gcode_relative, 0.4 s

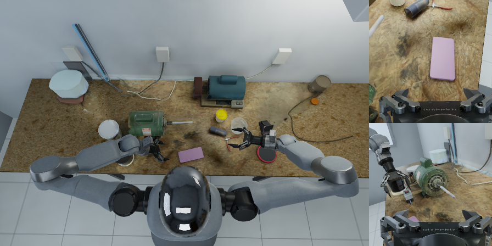R 357 -252 224, 24 91 -32, 93 -32 -20, 101. L 292 111 112, 12 -58 -81, -94 -32 9, 102. Camera -26 3 1336, 38 0 -92, 2 -100 0

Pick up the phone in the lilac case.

T1 G91 G1 X-15.3 Y40.4 Z11.9 A8.2 B-8.2 C5.2 S101.5
T2 G91 G1 X-1.7 Y-47.1 Z-21.4 A8.6 B0.6 C-2.5 S101.8
